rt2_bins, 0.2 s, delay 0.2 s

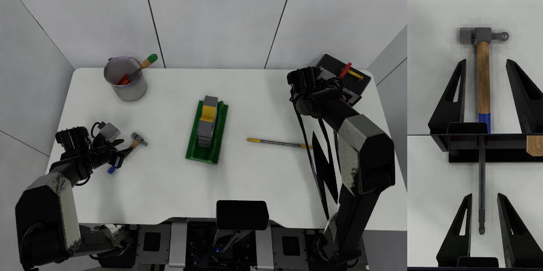R 449 -286 90, 53 -38 -76, -60 -80 -1, 28. L 291 321 56, 57 -42 -71, -59 -81 0, 43. Camera 8 42 824, 39 3 -92, 3 -100 -2

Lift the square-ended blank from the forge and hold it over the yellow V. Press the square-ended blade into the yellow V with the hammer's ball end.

0 135 124 117 130 129 127 179 128 129 116 128 128 128 139
